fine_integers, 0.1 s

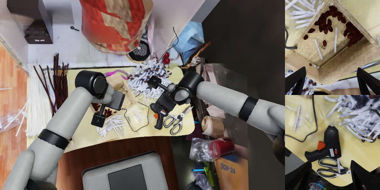R 427 -178 129, 0 0 -100, 63 -78 0, 59. L 483 55 120, 12 -9 -99, 50 86 -2, 75. Camera 307 123 806, 23 -30 -93, -24 -94 24
42675,-17774,12852,-29580,-10487,-45,5894,48348,5459,11962,7778,28926,-851,7536

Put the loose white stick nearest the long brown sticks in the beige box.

42677,-17773,12854,-29584,-10479,-54,6037,48686,5899,14655,7767,28863,-594,9000
